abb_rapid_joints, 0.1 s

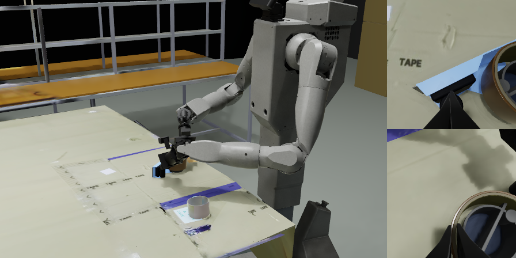R joints -2 -42 28 107 -3 -30 51, 454 -106 67, 17 68 -72, 97 -25 -1, 6. L joints 20 19 -38 -84 -1 27 48, 580 -61 65, 21 -76 -61, -96 -27 0, 0. Camera 1029 1651 879, -31 -89 -34, -94 33 0
T_ROB_R: MoveAbsJ [-2.0,-41.5,28.0,107.3,-2.9,-29.9,51.0], vmax, fine, tool0;
T_ROB_R: g_MoveTo 6.0;
T_ROB_L: MoveAbsJ [20.2,19.0,-37.7,-84.5,-0.9,27.0,48.5], vmax, fine, tool0;
T_ROB_L: g_MoveTo 0.0;

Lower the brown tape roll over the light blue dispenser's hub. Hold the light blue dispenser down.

T_ROB_R: MoveAbsJ [-2.0,-41.0,28.5,106.3,-2.8,-29.6,50.9], vmax, fine, tool0;
T_ROB_R: g_MoveTo 0.0;
T_ROB_L: MoveAbsJ [20.2,19.0,-37.9,-84.4,-1.1,28.2,48.5], vmax, fine, tool0;
